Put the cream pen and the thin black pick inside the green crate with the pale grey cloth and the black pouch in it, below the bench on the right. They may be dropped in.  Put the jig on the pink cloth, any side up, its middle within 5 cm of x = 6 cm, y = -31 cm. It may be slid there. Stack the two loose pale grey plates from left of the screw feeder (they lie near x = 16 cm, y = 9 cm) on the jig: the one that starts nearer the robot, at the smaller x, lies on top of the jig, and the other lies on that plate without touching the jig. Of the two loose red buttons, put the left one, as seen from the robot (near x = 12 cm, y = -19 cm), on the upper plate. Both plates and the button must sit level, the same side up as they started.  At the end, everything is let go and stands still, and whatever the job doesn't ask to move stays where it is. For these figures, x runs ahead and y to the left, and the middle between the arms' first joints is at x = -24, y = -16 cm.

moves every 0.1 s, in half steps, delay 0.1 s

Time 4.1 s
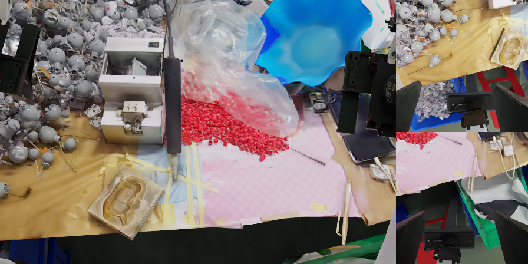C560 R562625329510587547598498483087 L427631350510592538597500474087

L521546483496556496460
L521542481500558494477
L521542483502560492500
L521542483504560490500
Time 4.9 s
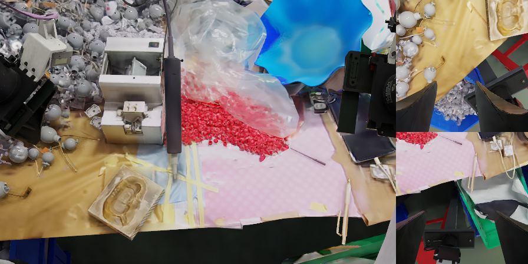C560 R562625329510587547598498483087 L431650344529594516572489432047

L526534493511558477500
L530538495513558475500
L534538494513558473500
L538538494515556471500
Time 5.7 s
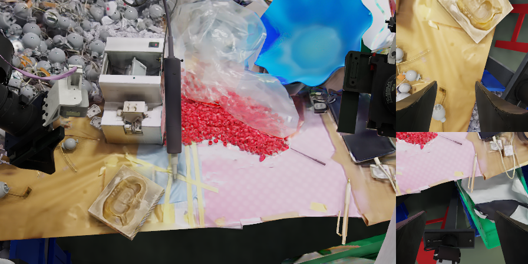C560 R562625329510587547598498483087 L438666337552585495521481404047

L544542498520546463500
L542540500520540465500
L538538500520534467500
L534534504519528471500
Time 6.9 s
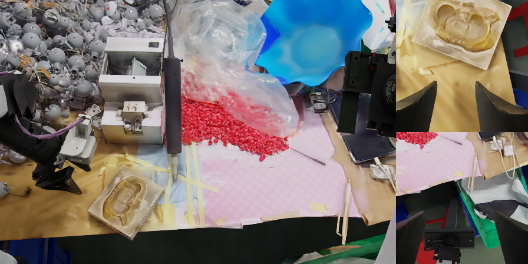C560 R562625329510587547598498483087 L447686336570570483481495402047

L510508505504502490500
L510510509504502490500
L510508507504500492500
L508508508502500492500
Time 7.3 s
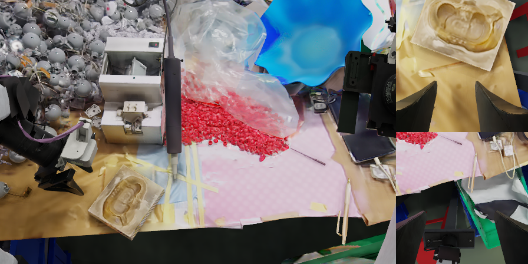C560 R562625329510587547598498483087 L447688337570569482479496402047

L508506506502500492500
L508504508502500492500
L508500508504500492500
L508498506504500492500
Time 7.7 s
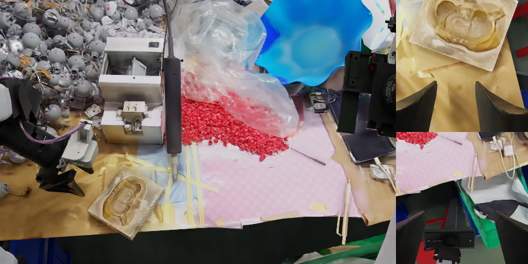C560 R562625329510587547598498483087 L447690337570569482479496402047

L508498506504498492500
L508498506504498492500
L508496506504498492500
L506496504502498494500
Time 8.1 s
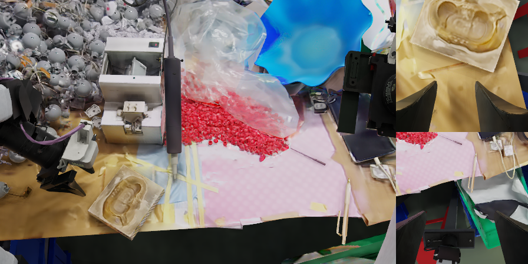C560 R562625329510587547598498483087 L448690337571568482479497402047

L504498504
hold
hold
hold
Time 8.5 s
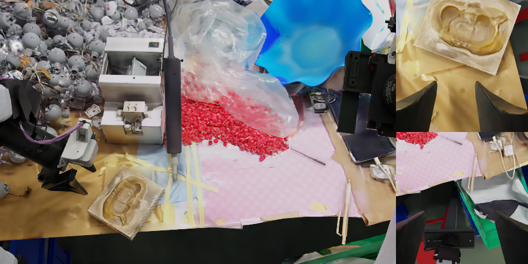C560 R562625329510587547598498483087 L449690338573567483479498402047

hold
L500514502
L500530506
L500536502
L500534500
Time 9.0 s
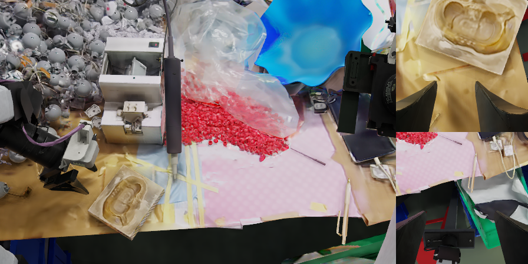C560 R562625329510587547598498483087 L449693339573567484479499402047

L502518498
L502508498
hold
hold
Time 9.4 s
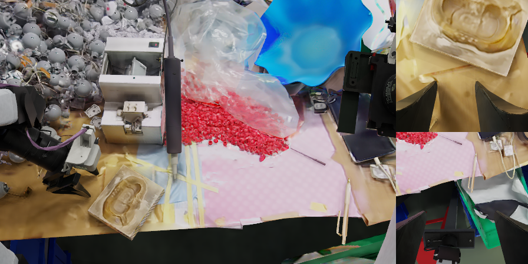C560 R562625329510587547598498483087 L449696339573566484479498402047

L515500481500504502505
L530500462500508500505
L547496444500510502509
L557494433498512502507
L541496448494508504500
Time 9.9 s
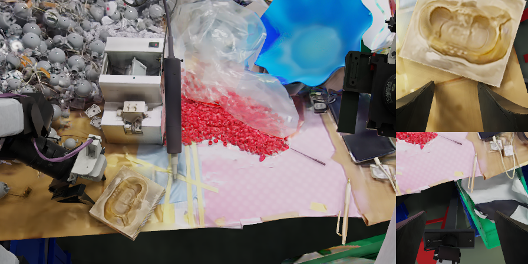C560 R562625329510587547598498483087 L453696334573566482475501403055

L542496456492498502500
L548494466496492502500
L554494465494488502500
L550496465488482503500
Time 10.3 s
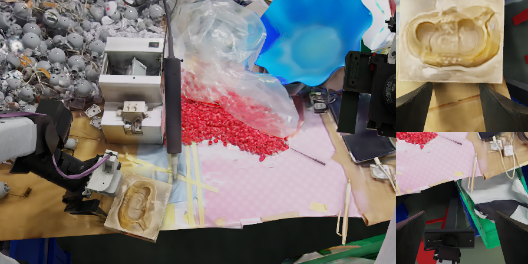C560 R562625329510587547598498483087 L461696329572567483474504404058

L545498472486478503500
L543498474484476503500
L541498476484474503505
L539498478486474503505
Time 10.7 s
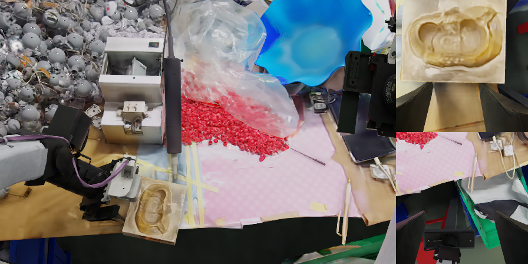C560 R562625329510587547598498483087 L468696327574566489481504402059

L539498480486474505500
L539498480486472505500
L543496484488470505500
L543496486488470505500
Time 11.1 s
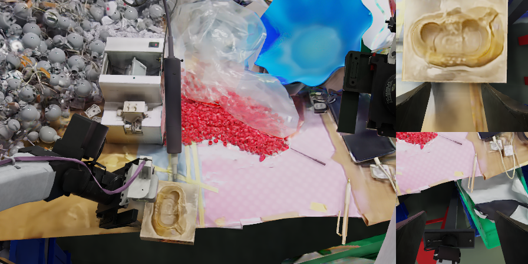C560 R562625329510587547598498483087 L476696326575566495491503400063

L552496491488468505500
L558494495490466504500
L564494501492468504500
L566498505492468504500
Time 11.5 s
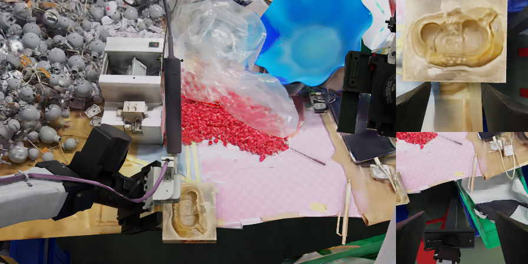C560 R562625329510587547598498483087 L485696324575566502502502400063

L563498511492468506500
L567490519496470504500
L500500500500500500500
L500500500
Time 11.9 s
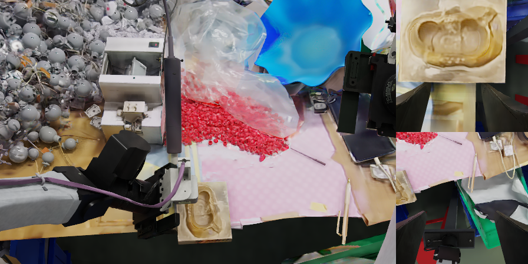C560 R562625329510587547598498483087 L492697323575566504506499400063

L472500499
L488502495
L488500497
L492500498
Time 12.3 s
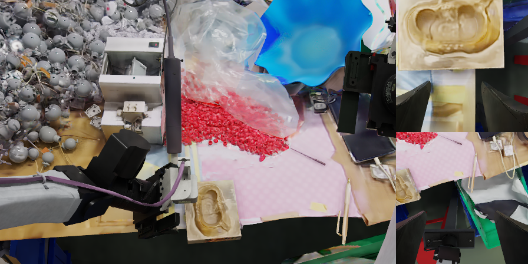C560 R562625329510587547598498483087 L491696323576565503505499400063

L492500498
L492500498
L492500498
L494500500
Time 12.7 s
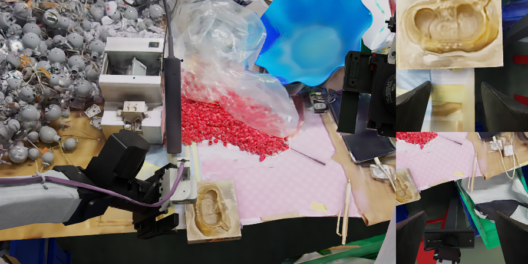C560 R562625329510587547598498483087 L491696323576565502504499400063

L496500502
L496500502
L496500502
L498500504
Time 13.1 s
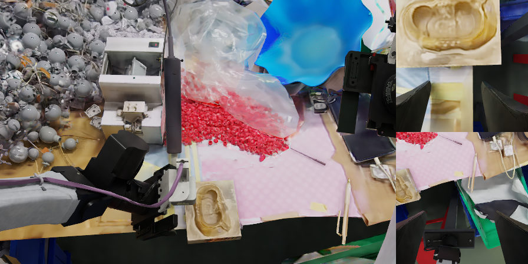C560 R562625329510587547598498483087 L490696322575566502504498400063

L498500504
L500500504
L500496506504492502500
L500490506504484502500
L500486506502472502500
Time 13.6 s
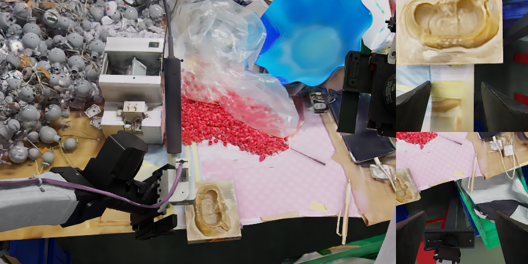C560 R562625329510587547598498483087 L490697322575566503505499400063

L504484504500466502500
L506484504500462500500
L506486504498462500500
L504488506498466498500
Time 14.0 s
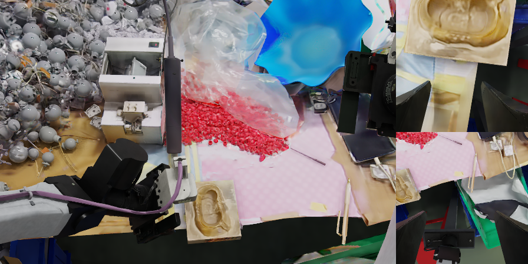C560 R562625329510587547598498483087 L488695323571569517523501403063

L506488506498472498500
L508490504500482496500
L510490502500490496500
L510490502
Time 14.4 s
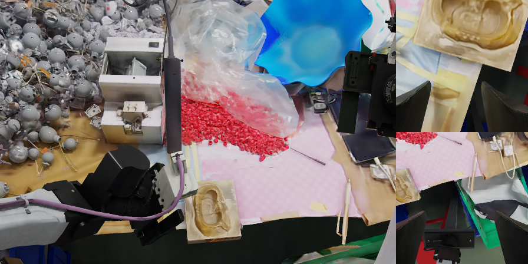C560 R562625329510587547598498483087 L488695323567570525536500407063

L514488499
L514488497502502494500
L514488499502502494500
L510492502
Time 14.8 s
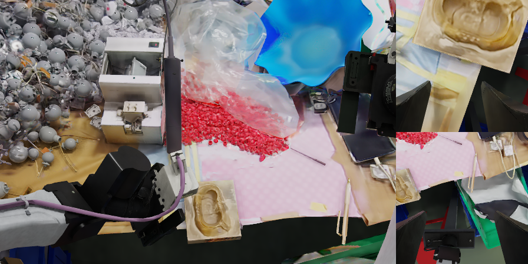C560 R562625329510587547598498483087 L488695323567569526537500407063

L506496500
L504498500
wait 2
L504504500500502500500
L506510498500504500500
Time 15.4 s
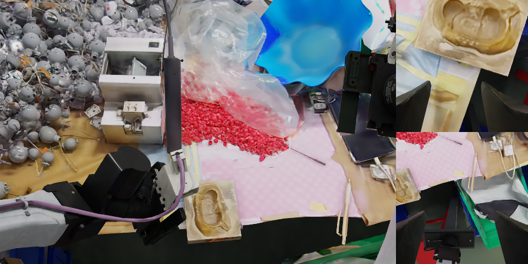C560 R562625329510587547598498483087 L489694324568568527537500407063

L506516496
L502524492498506502500
L498522490496504504500
L493522488496504506500
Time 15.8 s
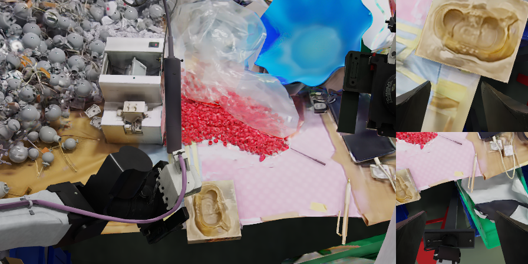C560 R562625329510587547598498483087 L491694324570566528536501407063

L493518488496504504500
L492518490496502504500
L510516492496502504500
L530514495496500504500
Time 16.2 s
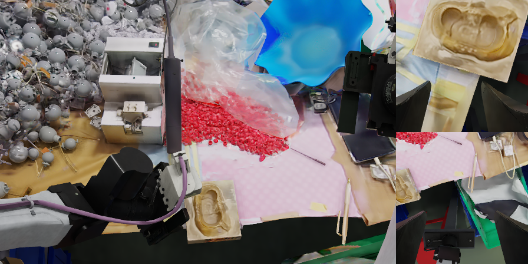C560 R562625329510587547598498483087 L491695324570566527535501406063

L548508500496498504506
L563492513500494500506
L563492515500492500505
L563492515500490498500
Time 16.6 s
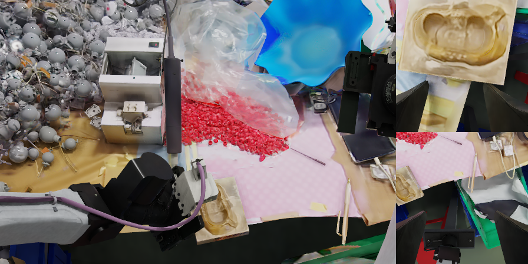C560 R562625329510587547598498483087 L498697322569569524533500406068

L557492519500490498500
L555490521500490498500
L551490521500492498500
L549490522502494498500
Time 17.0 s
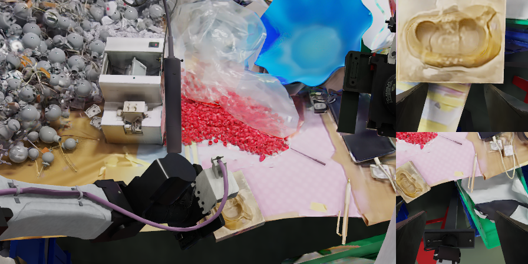C560 R562625329510587547598498483087 L506697323568569525535500406070

L545490522
L545490522
L541490522
L539490522
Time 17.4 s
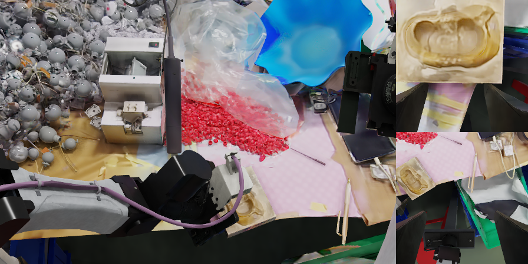C560 R562625329510587547598498483087 L511697325568569526536500407070

L537490520
L535490520
L529490517
L527490517
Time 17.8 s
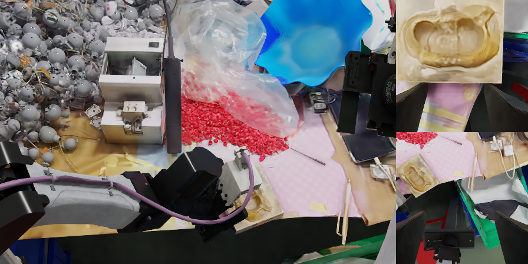C560 R562625329510587547598498483087 L515697326568569526537500407070

L527490519
L525490517
L525490517
L527490517
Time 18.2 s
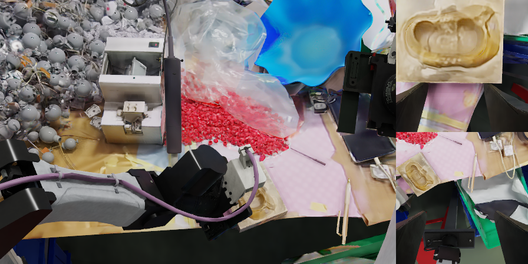C560 R562625329510587547598498483087 L516697327567569526537500407070

L525490517
L521490515
L517490511
L517490511
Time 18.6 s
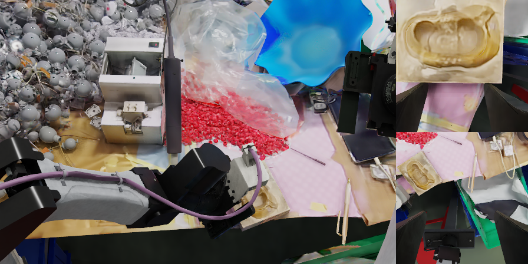C560 R562625329510587547598498483087 L517697328567569526537500407070

L517490511
L512490509
L508492508
L504494506
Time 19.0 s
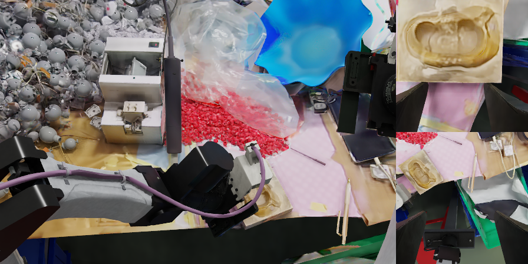C560 R562625329510587547598498483087 L519696329568569527537500407070

L502496504
hold
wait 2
R502512504 L488490499
R502526508498502500500 L478480493
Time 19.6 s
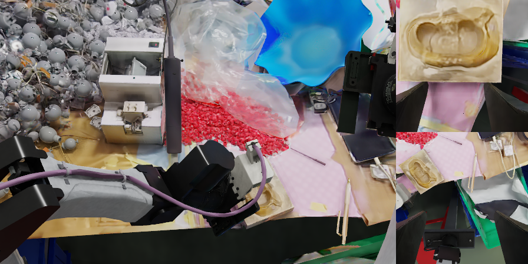C560 R562625329510587548598498483087 L519696329568568527537500407070

R505546512496502502500 L460460498504500496500
R505556512494504502500 L444440505508500492500
R502556510496504502460 L427446518510500498483
R502552506496506502460 L417464530508500506483
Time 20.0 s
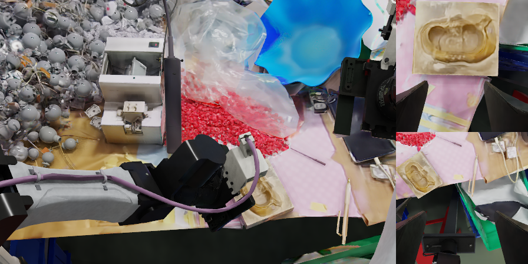C560 R563633333509589545598499482079 L516687330570564531539502408067

R500544504498506502460 L419480532506504510489
R502544506500504500474 L417486532507506514500
R502548508500504500482 L419486532507508514500
R502544504498504500495 L431484529507510512500
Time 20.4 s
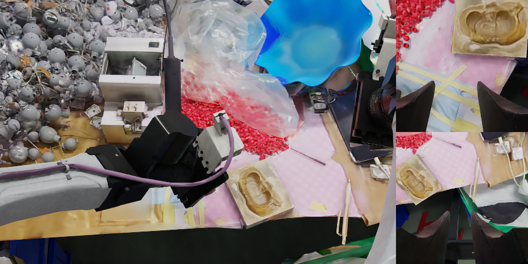C560 R564643335509590543598500480024 L504682338565567536542507410053

R502546502 L433476531506510510500
R504550504 L434470533504512510500
R504548502 L443466531506512508500
R504548498500504500500 L443466529506512506500
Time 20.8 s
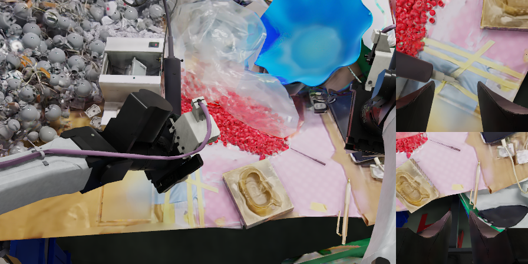C560 R565651337509590542598500480022 L493681343559573536542510410053

R504552500 L437468527504512508500
R502548496498504500500 L443472523504512506500
R502550494 L443470523506512504500
R506554496500506500500 L437470521502514504500
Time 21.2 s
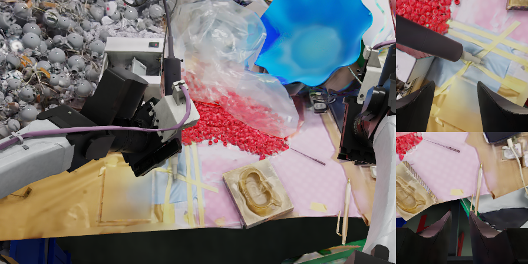C560 R565661338508591541598500479022 L482678349554576536541513410053

R504550492 L445472517502512504500
R505552488 L445470519504514502500
R508554492 L441474517502514502500
R507546488 L451478514502512502500
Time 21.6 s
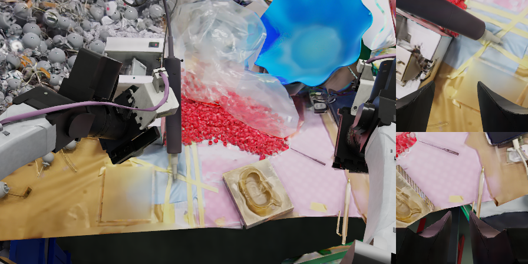C560 R566669338509590542598500479022 L472675353550580534540514409053

R505546486 L451478518502516500500
R507548490498504500500 L443484519498518500500
R505540488 L455492516498516500500
R507542486 L457500520496522498500
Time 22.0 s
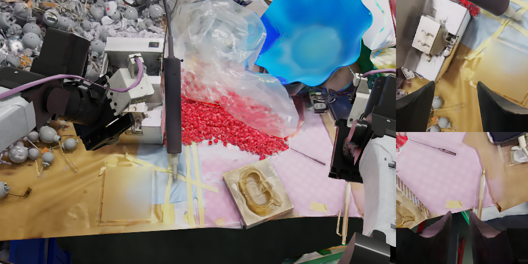C560 R566677337510590543597500478022 L461671357548582533538514409053

R509546488 L451502522494528496500
R509552486 L446506535496534492500
R509552482494504502500 L452508540498540490500
R511546483 L470510538501548484500
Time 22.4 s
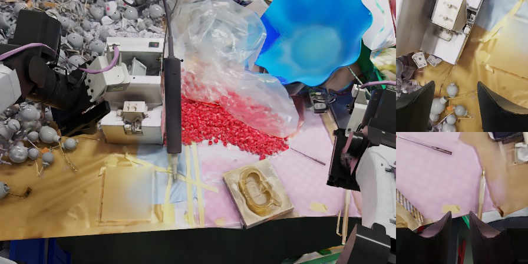C560 R567684336510590542597500476022 L449671363548584524531510405053

R513542483 L478512539505550480500
R513538485 L488516537509550474500
R515534485 L492518536511548471500
R515530485 L498522532510544467500
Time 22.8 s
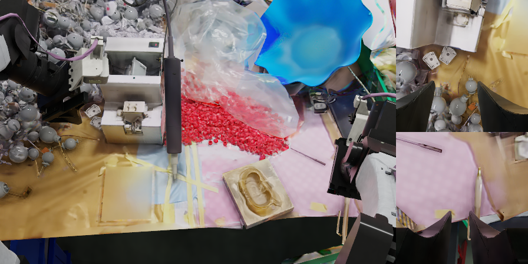C560 R569690335511590541596500474022 L443674370556582512512506401053

R515526487 L502524532510540467500
R515522487 L505524526510534467500
R513520489 L509524522510528467500
R511516489 L511524515509520470500
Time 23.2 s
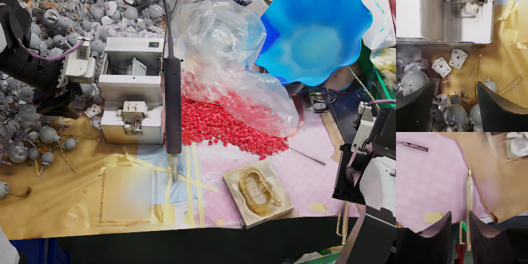C560 R572692333512591540596499473022 L440679376565576503497507400053

R510516492498494502500 L513522511505516472500
R506512494500494502500 L514522503501512476500
R500510496500494504500 L514520501499508478500
R496510496500496504500 L514518497497504480500
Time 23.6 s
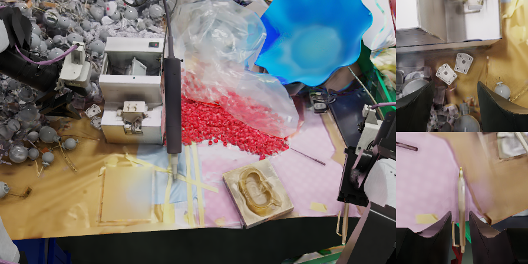C560 R575693332513591540596498473022 L441684378571570498487510401053

R496508496 L512516495497502480500
R496508496 L510510494497500482500
R496508496 L510510494495500484500
R496506498 L510512492495498484500
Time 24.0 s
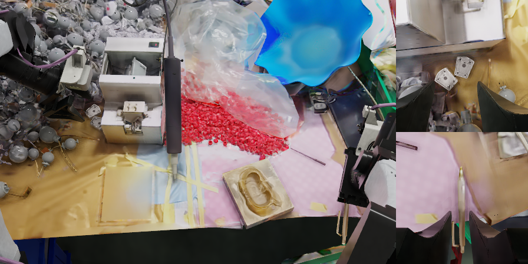C560 R574694332512591540596499474022 L442687379573568495485510402053

R498506498 L508510492493498486500
L509510490493498486500
L509512490493498486500
L509510490493498486500
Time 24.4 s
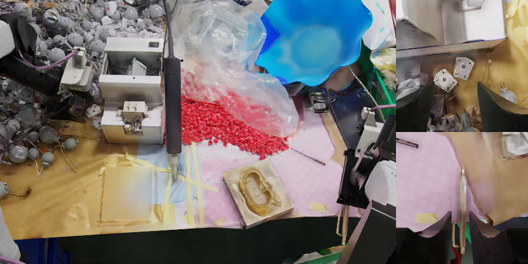C560 R574695332511591540597500475022 L442689379574567494485508401053

L509506490495498486500
L510502492495498488500
L510500492497498488500
L510502492497498488500
L509502490495498488500
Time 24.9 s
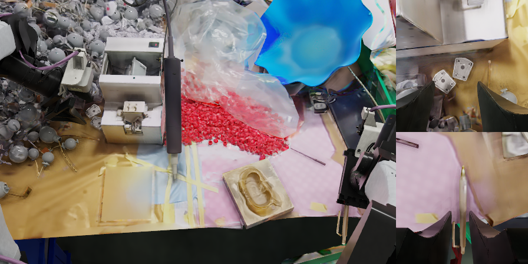C560 R574695332511591541597500475022 L442689379574567494485508401053

L507502490496498490500
L504506490496498492500
L501506488496500494500
L500506490
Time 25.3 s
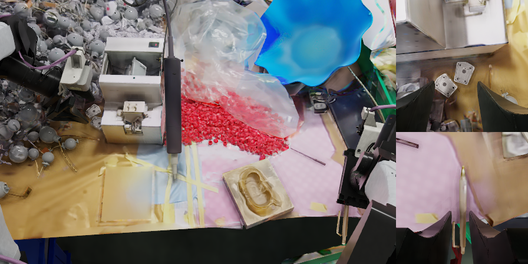C560 R574695332511591540597500475022 L443689379577563494486508401053

L500504494
L500502496
hold
hold
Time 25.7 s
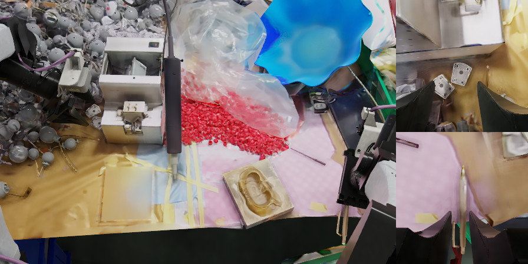C560 R574695332511591540597500475022 L443689378578562494486508401053

hold
hold
R500508498 L504510500496500500495
R502516498 L510518500494500500495
R502520496498500502500 L514524499492500500500
